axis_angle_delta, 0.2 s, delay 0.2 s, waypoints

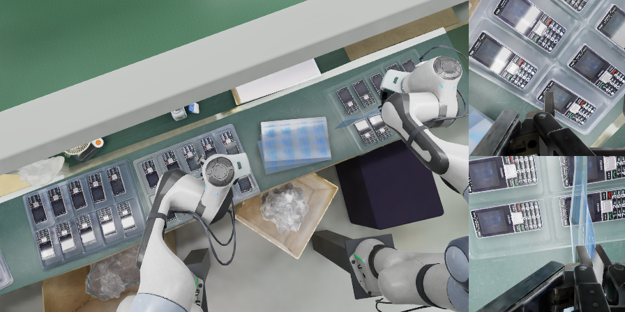R 554 -448 214, 0 -2 -100, -98 -19 1, 9. L 417 170 235, 11 5 -99, 63 77 11, 59. Camera 319 131 1272, 13 -2 -99, -14 -99 0

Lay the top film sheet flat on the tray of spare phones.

right position: 0.9 -3.5 0.0; rotation: 0.89 -0.09 -0.44 1.4; gripper: 0.0
left position: -0.2 -3.0 -1.6; rotation: 0.50 -0.65 -0.58 6.6; gripper: 5.9
